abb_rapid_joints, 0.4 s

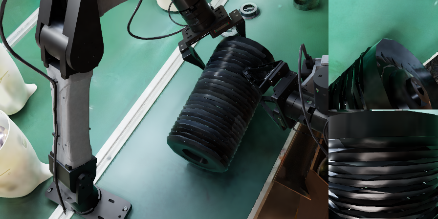R joints 54 134 85 38 -16 76, 334 147 104, 32 92 -21, 11 -25 -96, 98. L joints -12 118 102 -69 25 -53, 390 246 109, -2 -43 -90, 66 -69 31, 98. Camera -114 -41 706, 43 45 -78, 48 -85 -22
T_ROB_R: MoveAbsJ [54.2,134.4,84.6,37.6,-16.3,75.9], vmax, fine, tool0;
T_ROB_R: g_MoveTo 98.2;
T_ROB_L: MoveAbsJ [-11.6,118.1,101.7,-69.2,25.4,-53.3], vmax, fine, tool0;
T_ROB_L: g_MoveTo 98.2;

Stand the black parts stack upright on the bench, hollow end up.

T_ROB_R: MoveAbsJ [58.2,126.5,81.7,41.5,-15.2,60.8], vmax, fine, tool0;
T_ROB_L: MoveAbsJ [-15.5,105.3,97.1,-67.1,34.3,-54.2], vmax, fine, tool0;
T_ROB_L: g_MoveTo 97.9;
